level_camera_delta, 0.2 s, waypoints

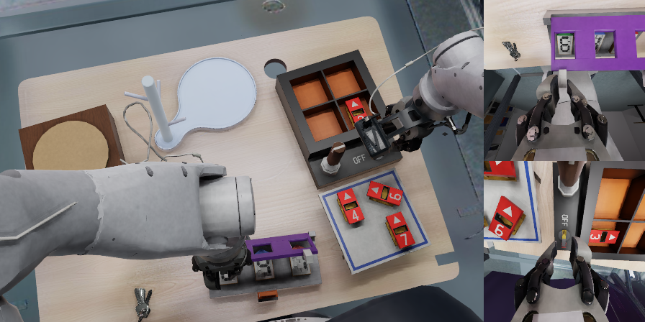R 274 943 361, -30 94 -12, -38 0 93, 23. L -30 887 106, 2 98 -21, 99 0 13, 13. Camera 1029, 0 95 32, 100 0 0

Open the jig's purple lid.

R500500500500500500501 L497493527501498499494
